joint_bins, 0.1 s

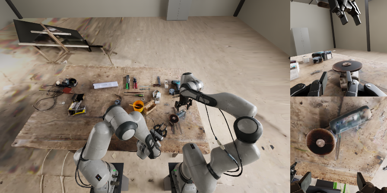R joints 102 -51 -89 -116 -45 87 21, 462 -345 225, -34 -6 -94, 17 -98 0, 88. L joints -39 37 -20 -143 165 89 -164, 369 -185 111, 77 -64 0, -64 -77 -9, 40. Camera -117 -15 1149, 63 1 -78, 0 -100 -1

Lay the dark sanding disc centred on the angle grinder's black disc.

done
